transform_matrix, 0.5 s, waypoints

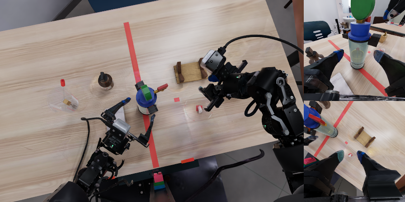R 294 -173 161, 35 34 -87, 62 -79 -6, 35. L 279 17 95, 69 -72 -5, -72 -69 -1, 83. Camera 148 15 779, 21 -5 -98, -21 -98 1
right matrix: 0.704 0.616 0.354 0.294 0.517 -0.785 0.341 -0.173 0.488 -0.057 -0.871 0.161; gripper: 0.035
left matrix: 0.033 -0.721 0.692 0.279 -0.044 -0.693 -0.720 0.017 0.998 -0.006 -0.055 0.095; gripper: 0.083

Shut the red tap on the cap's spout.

right matrix: 0.297 0.927 0.227 0.301 0.734 -0.374 0.566 -0.076 0.610 -0.001 -0.792 0.203; gripper: 0.040
left matrix: 0.041 -0.721 0.691 0.296 -0.049 -0.692 -0.720 0.000 0.998 -0.004 -0.064 0.092; gripper: 0.078
